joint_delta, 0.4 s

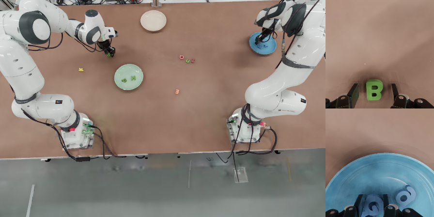R joints -19 33 -2 -112 3 146 -54, 576 -742 27, 0 0 -100, 52 -85 0, 30. L joints 0 28 -17 -126 16 150 0, 512 359 15, -1 0 -100, -50 -87 0, 48. Camera -279 -1 1122, 31 -1 -95, -3 -100 0

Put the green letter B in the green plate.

R500513500510500502500470 L495516507505507516494499
